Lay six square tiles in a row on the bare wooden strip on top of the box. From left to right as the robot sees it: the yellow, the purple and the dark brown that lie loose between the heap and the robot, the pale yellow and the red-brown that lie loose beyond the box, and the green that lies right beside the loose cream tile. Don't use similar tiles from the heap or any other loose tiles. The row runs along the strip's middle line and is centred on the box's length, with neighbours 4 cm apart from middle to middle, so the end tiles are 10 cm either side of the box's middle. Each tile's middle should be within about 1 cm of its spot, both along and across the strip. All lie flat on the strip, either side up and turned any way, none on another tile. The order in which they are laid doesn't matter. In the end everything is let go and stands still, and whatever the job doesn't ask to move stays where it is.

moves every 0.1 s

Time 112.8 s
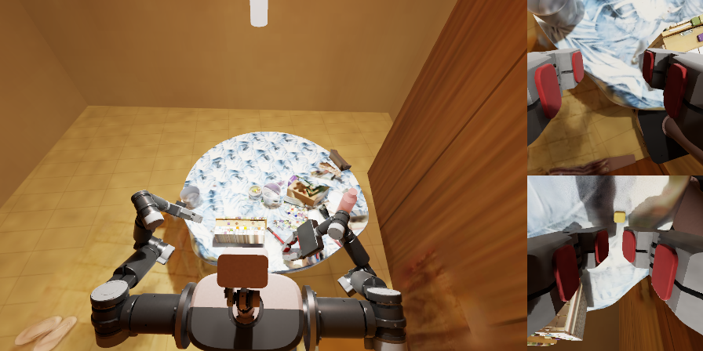C551 R526804367450586496507500400023e600747326 L410764400513593535593501463079e382724348

R500502500
R500503500500500500505
R500503500
R500502500
R501502500
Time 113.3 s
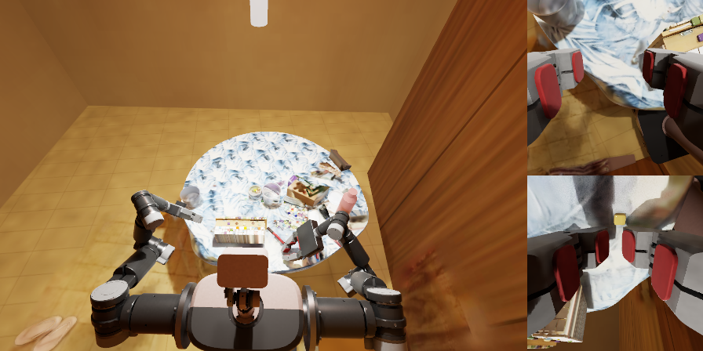C551 R526805367450586496507500400023e600747325 L410764400513593535593501463079e382724348

R501502499
R501502499500500500505
R502502500
R502502500
R502501499
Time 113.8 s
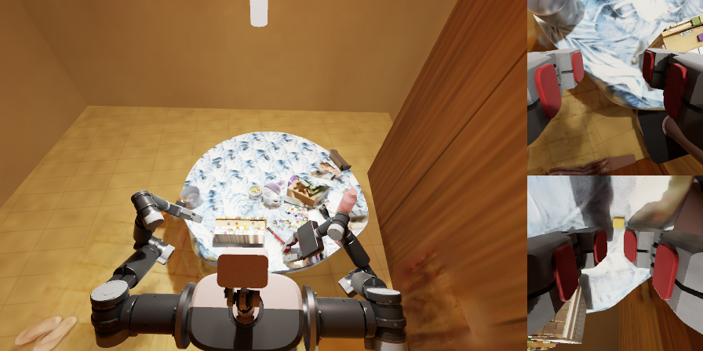C551 R526806367449586496507500400026e601748325 L410764400513593535593501463079e382724348

hold
R501501500
R502501499
R502501499
R502501500
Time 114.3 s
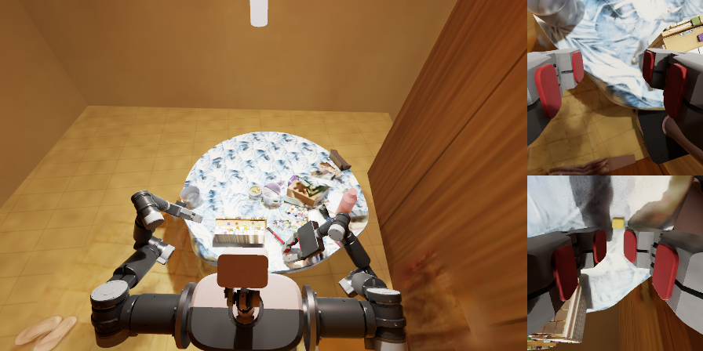C551 R527806367449586497507500400026e601748324 L410764400513593535593501463079e382724348

R502501500
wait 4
R502500499
R503500499
R503500499
R502501499
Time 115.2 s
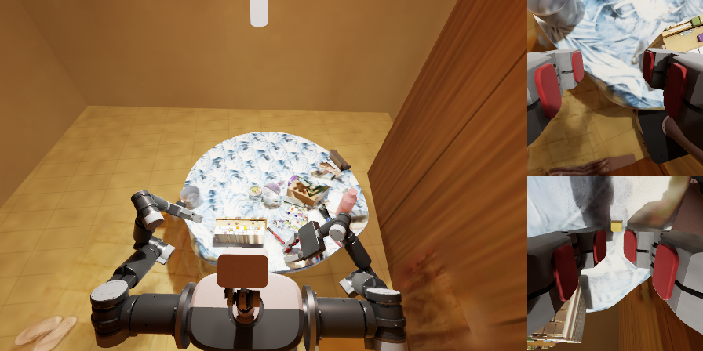C551 R528806366449586497507500400026e602748324 L410764400513593535593501463079e382724348

R502501499
R502500499
R503500500
R502500500
R501501499500500500489
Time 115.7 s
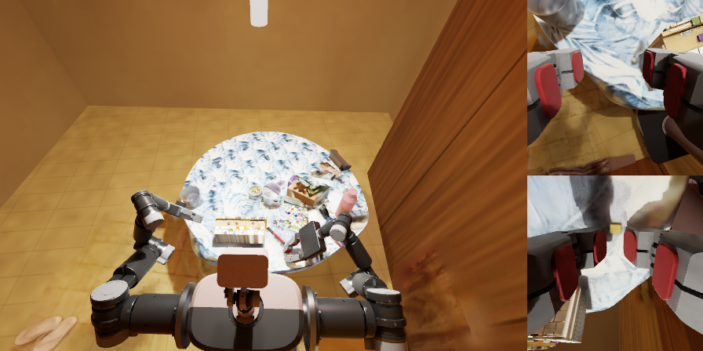C551 R529806366449586496507500400021e602748323 L410764400513593535593501463079e382724348

R501502500500500499489
R500502500
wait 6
R500499500
hold
R500497500
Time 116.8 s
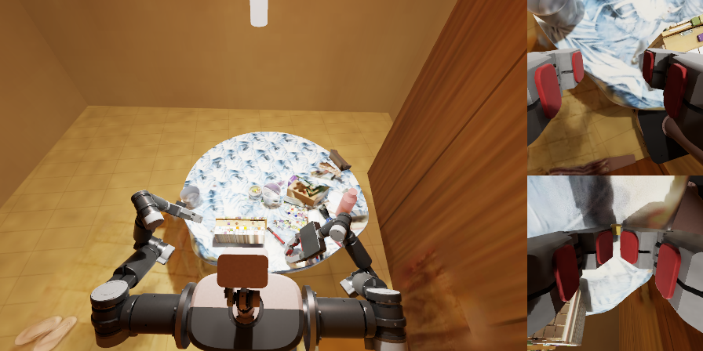C551 R529807366450587497507500400013e602748324 L410764400513593535593501463079e382724348

R500495500
R500493500
R500491500
R500489501
R500488501
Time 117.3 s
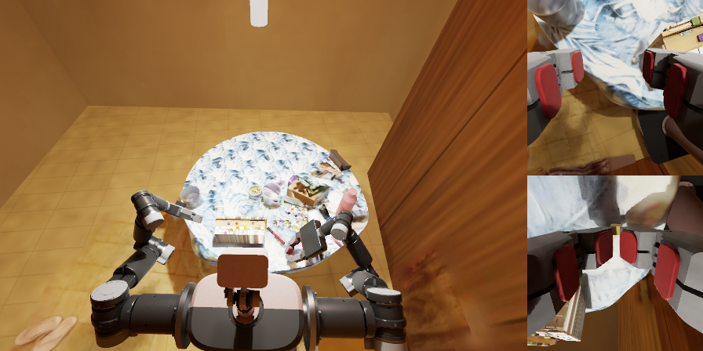C551 R530802366451587496508500400013e602746326 L410764400513593535593501463079e382724348

R496482502500502502500
R492476503501503503500
R484473506502503502500
R478471508502504502500
R475472509502504503500
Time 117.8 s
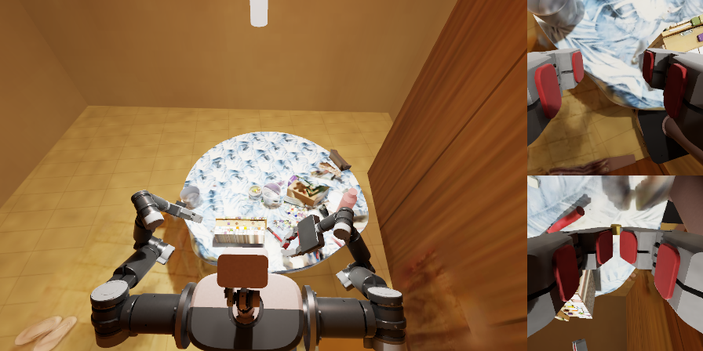C551 R522789369447585501501502400013e598743330 L410764400513593535593501463079e382724348

R473473510501503503500
R472474510501503502500
R471475510502504502500
R471476510502503503500
R471476510502503503500
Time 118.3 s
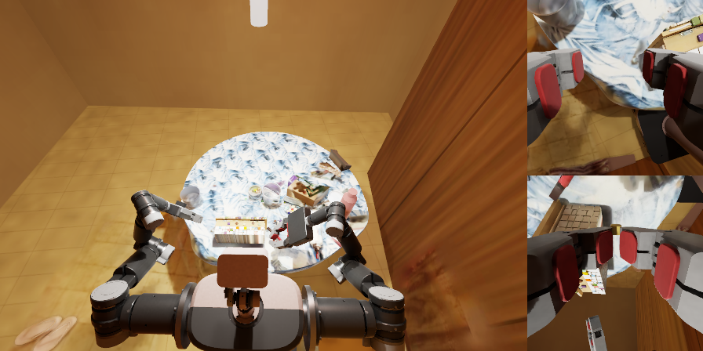C551 R508777374444582507495505400013e589737336 L410764400513593535593501463079e382724348

R470477510501504502500
R470477510501503502500
R474480509502503502500
R478483508502504502500
R488491504
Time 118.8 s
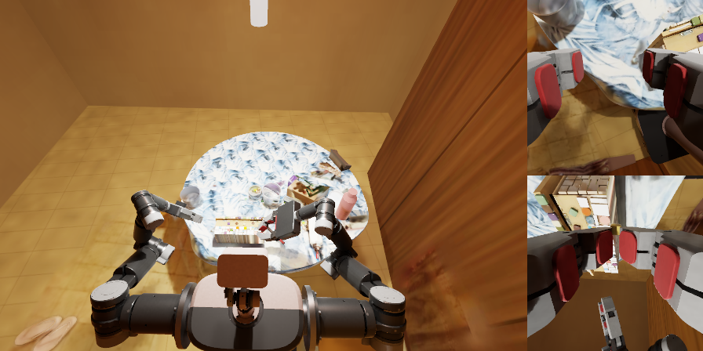C551 R494765380441580514487507401013e580731340 L410764400513593535593501463079e382724348

R497498500
hold
hold
R495501503500501501500e498501499
R482504509499505502500e492503497
R466507516499510503500e484505495
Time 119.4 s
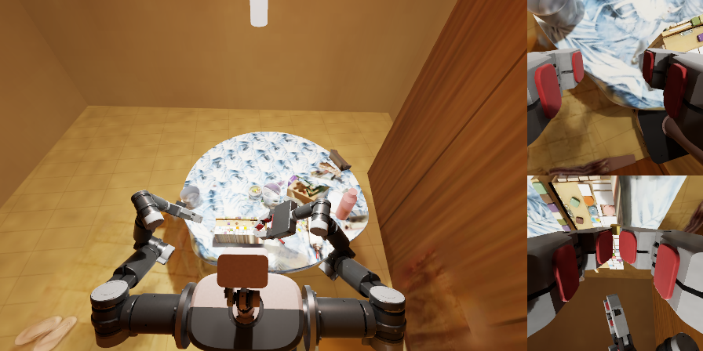C551 R487766384440578517480507402013e576731339 L410764400513593535593501463079e382724348

R454507521501513504500e477506492
R446503523503513506500e473507490
R442497521505512507500e472506488
R442489517507510508500e473504488
R446483511508506508500e476503488
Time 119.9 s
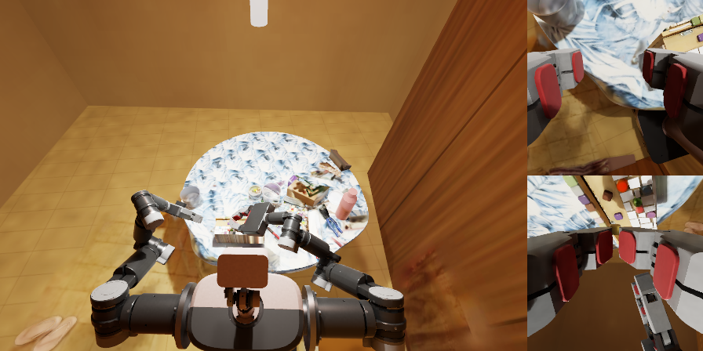C551 R458763397437567538458511410013e563734335 L410764400513593535593501463079e382724348

R458482505507504507500e481502490
R474487501504502505500e489501494
R490496499e496500498
hold
hold
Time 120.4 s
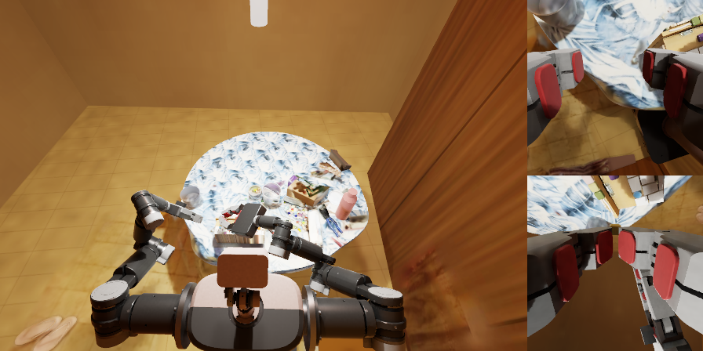C551 R449759398434561543455513412013e558735332 L410764400513593535593501463079e382724348

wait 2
R494512503500501500500e498505495
R482534507501502501500e494514486
R481540505e495516484
R492522500e497508492
R499504500
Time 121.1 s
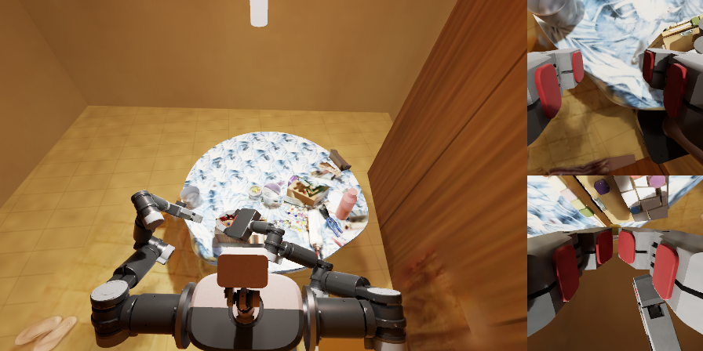C551 R443771400435561545452513413013e556739328 L410764400513593535593501463079e382724348

hold
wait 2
R499501500
R499503500
R499503501
R499503501
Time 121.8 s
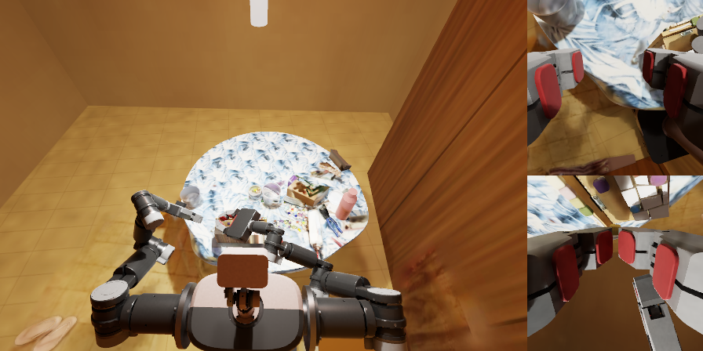C551 R442772400434561545452513413013e556739327 L410764400513593535593501463079e382724348

R500503500
R500502500
R499502500
R499502500
R500502501
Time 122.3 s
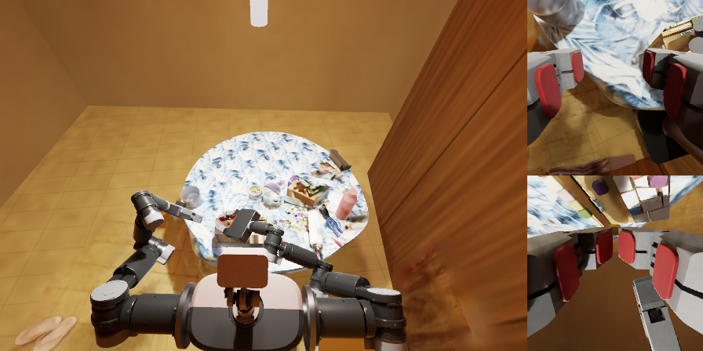C551 R442773400434560545452513413013e556740327 L410764400513593535593501463079e382724348

R500503500
R500503500
R500502500
R500502500
hold
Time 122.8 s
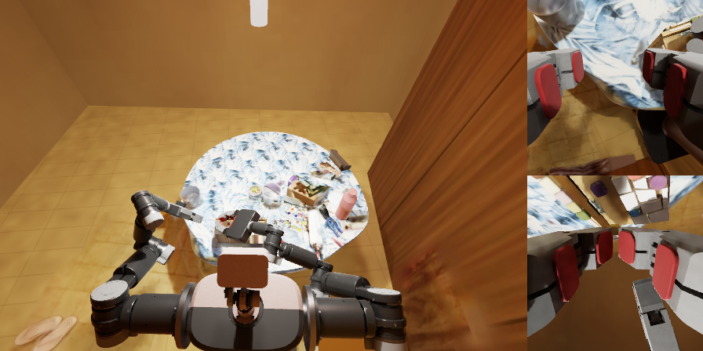C551 R442774400434560545452513413013e556740327 L410764400513593535593501463079e382724348

R500502500
R501503500
hold
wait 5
R501501501
R501502501
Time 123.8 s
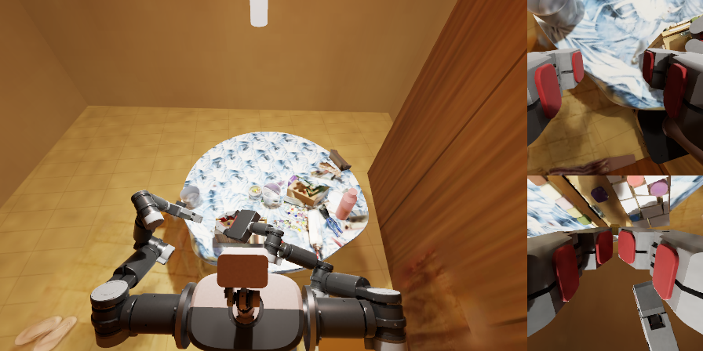C551 R442775400434560545452513413013e556740327 L410764400513593535593501463079e382724348

hold
R500501500500500500509
R500501500500500500509
R500500500
hold
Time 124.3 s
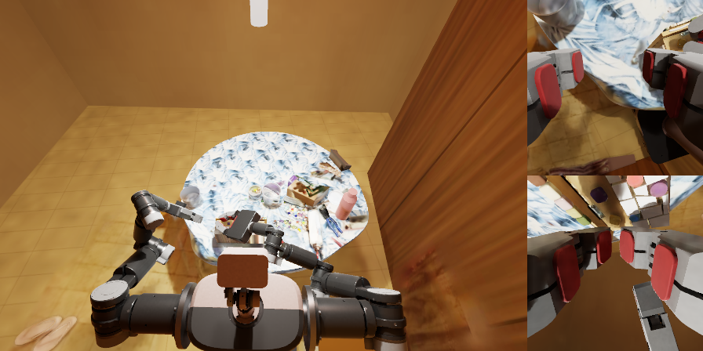C551 R442775400434560545452513413018e557740327 L410764400513593535593501463079e382724348

R500495500e497501497
R500491500e496499498
R501485499
R504481499
R513479497500500500540
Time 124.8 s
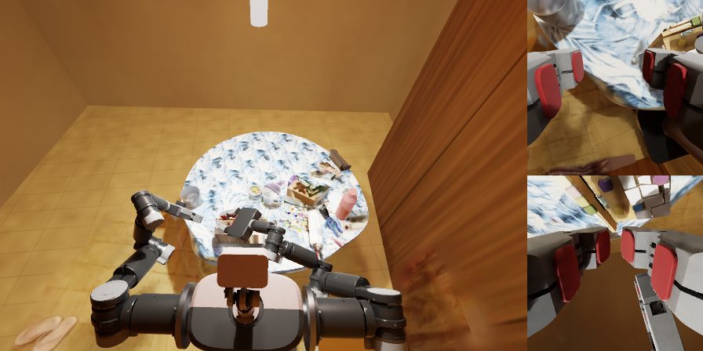C551 R444769400434561545452513413034e556739327 L410764400513593535593501463079e382724348

R521480496500500500540
R519489498500500500532
R515497499499500499520
R513500499499500499506
R513499499499500499500e510499506
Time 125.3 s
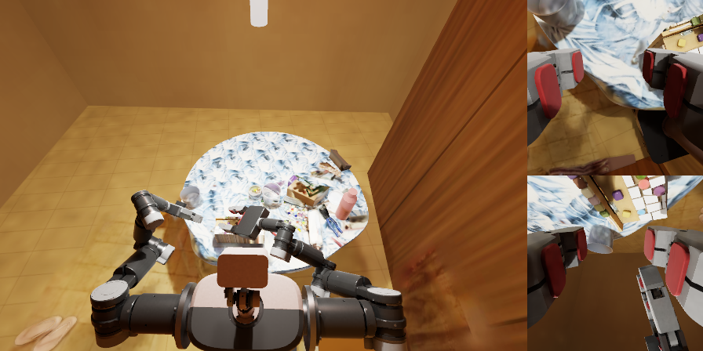C551 R453765398435562544453513413079e560740329 L410764400513593535593501463079e382724348

R514500499e510498507
R514499500499500499500
R513500499498500498500
R510499500
R510499500
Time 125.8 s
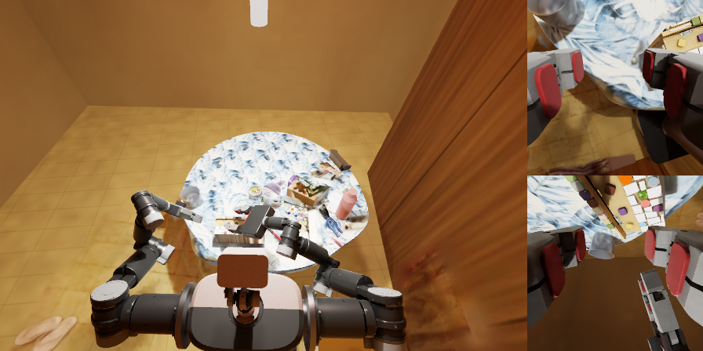C551 R460764398437564543453512413079e563739331 L410764400513593535593501463079e382724348

R513500499499500499500
R514500499498500498500
R513499499
R513499499499501499500
R514500499
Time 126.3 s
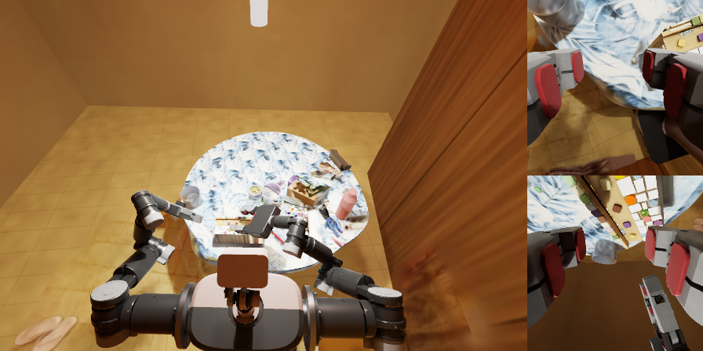C551 R467765397438567541453511413079e566739332 L410764400513593535593501463079e382724348

R513499499499500499500
R510500499
R510499500499500499500
R513500499498500498500e507496506
R513499499
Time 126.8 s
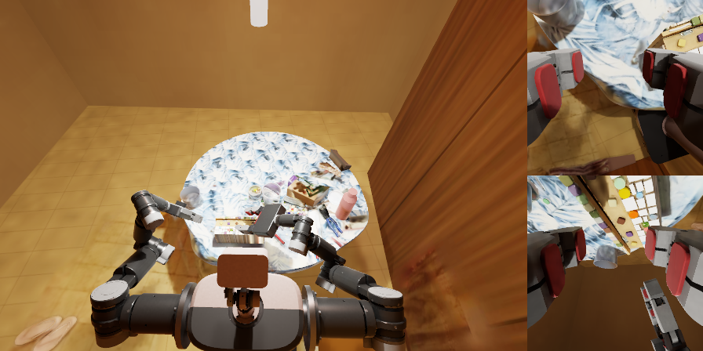C551 R474764396440570540453510412079e569738334 L410764400513593535593501463079e382724348

R514499500499500499500
R514500499498500498500
R513499499
R513499499499500499500
R511500499
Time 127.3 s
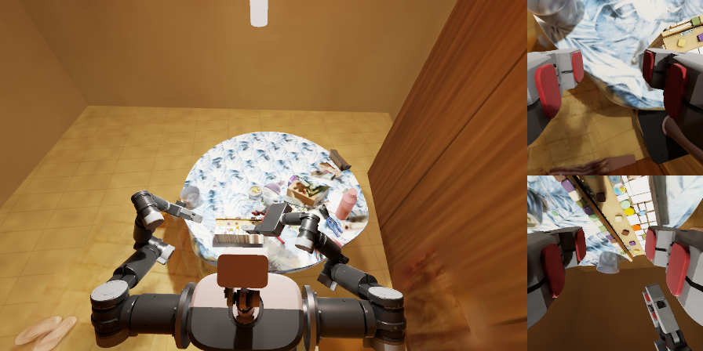C551 R481764395442572538453508412079e572737335 L410764400513593535593501463079e382724348

R510499500499500499500
R512500499
R514499499499500499500
R514500499498500498500
R513499500
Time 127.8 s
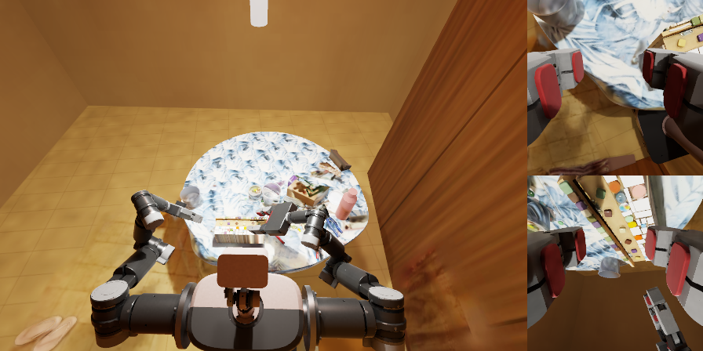C551 R488764394443574536453507412079e575736336 L410764400513593535593501463079e382724348

R513499500499500499500
R514500499498500499500
R511499499
R510499500499500499500
R512500499499500498500
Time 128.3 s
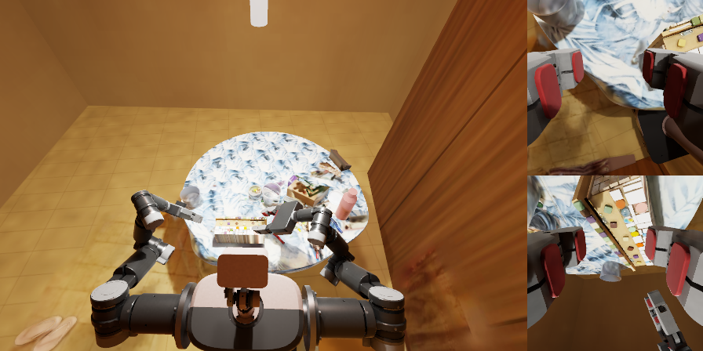C551 R495764394445576534454505412079e578735337 L410764400513593535593501463079e382724348

R513499499
R513500499499500499500
R514500499498500498500
R514499500
R514499500499501499500
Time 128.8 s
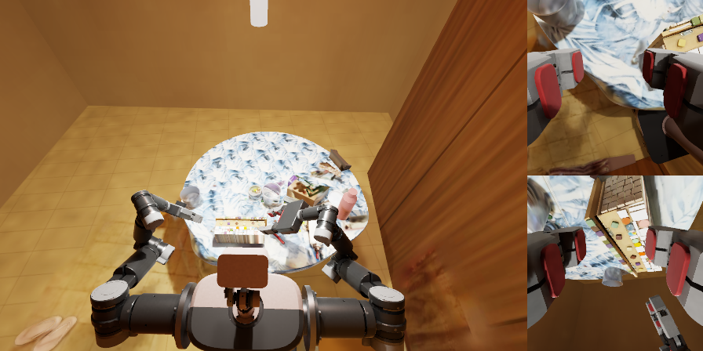C551 R502764393447579532454505412079e581734338 L410764400513593535593501463079e382724348

R510500499
R510499499499500499500
R513500499
R513499500499500499500
R513500499498500498500
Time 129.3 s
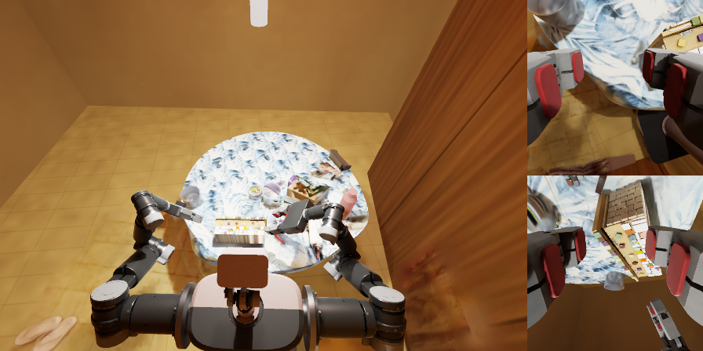C551 R509764392449580530453503412079e584733339 L410764400513593535593501463079e382724348

R514499499
R514499499499500499500
R514500500498500498500
R510499500
R510499499
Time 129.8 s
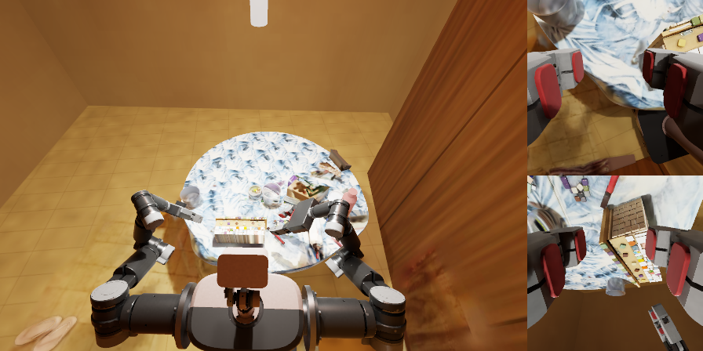C551 R515764391451582528453502412079e586731340 L410764400513593535593501463079e382724348

R513500499499500499500
R513500499498500498500
R512499499
R511499500
R510500500499500499500
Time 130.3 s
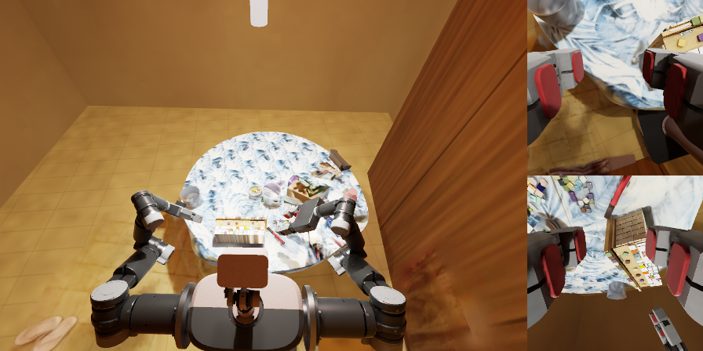C551 R522764391452584526454501411079e589730341 L410764400513593535593501463079e382724348

R509500499
R508500500499501499500
R507500500
R506499499
R506500500499500499500
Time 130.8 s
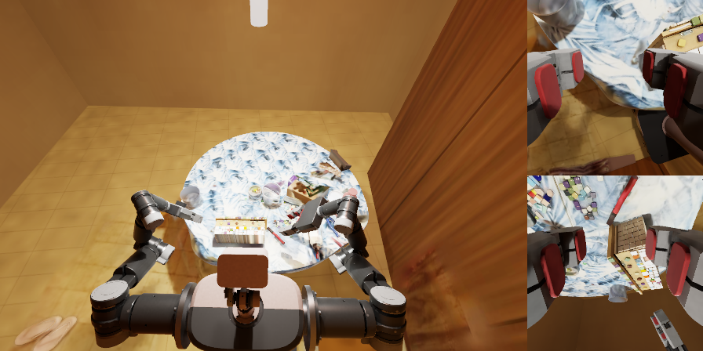C551 R526764390454585525453501412079e591729341 L410764400513593535593501463079e382724348

R505500500
R504499500
R504500500
R504500499e496500500
R504500499e496500500
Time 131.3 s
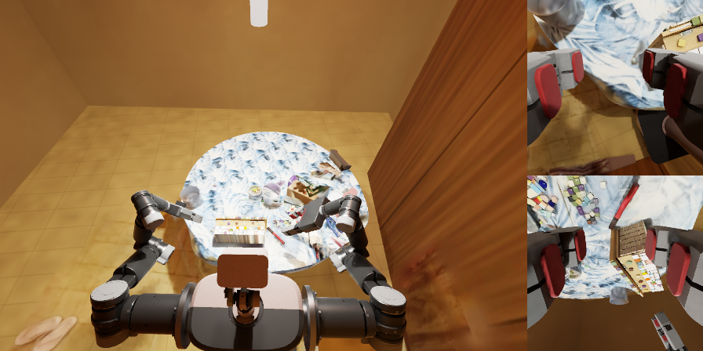C551 R529764390455586525453501412079e591728341 L410764400513593535593501463079e382724348

R502500500499500500500
R503500500
R503499500
R502500500
R502500499
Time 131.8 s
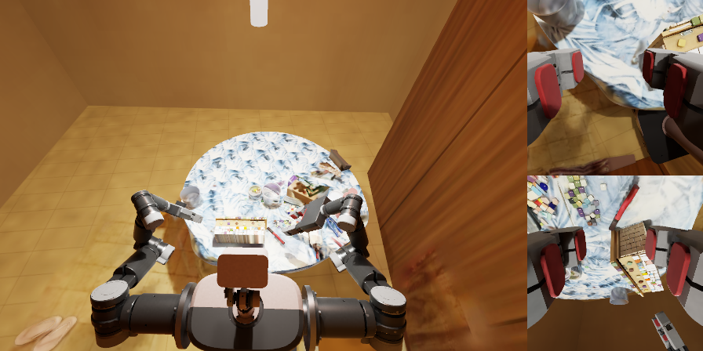C551 R530764390455586524453500412079e591728341 L410764400513593535593501463079e382724348

R502500499
R502500500499500499500
R502500500
R502499500
R502500500
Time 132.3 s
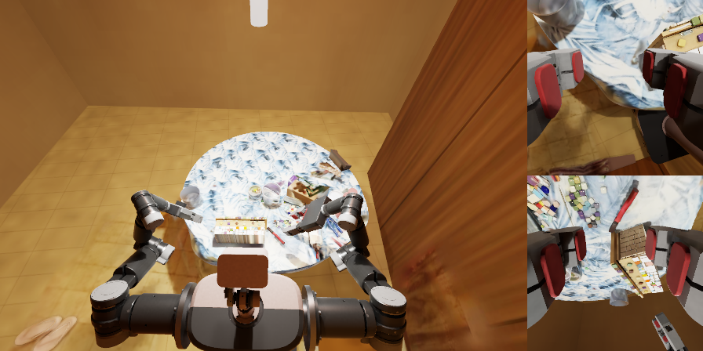C551 R531764390455586523453499412079e591727341 L410764400513593535593501463079e382724348

R502500500
R503500500
R502500500
hold
hold
